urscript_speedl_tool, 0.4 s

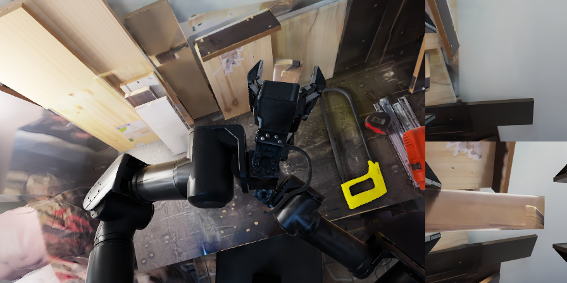R 41 604 198, 23 -21 95, 97 0 -23, 52. L 48 426 226, 24 21 95, 97 0 -24, 90. Camera 852, -21 96 20, 98 22 0

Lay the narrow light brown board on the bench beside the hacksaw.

speedl(in_tool([-0.062, 0.048, -0.045, 0.18, -0.65, -0.09]), a=5) # right
rq_move(230) # right
speedl(in_tool([0.005, -0.097, -0.066, 0.02, -0.01, -0.01]), a=5) # left
rq_move(39) # left
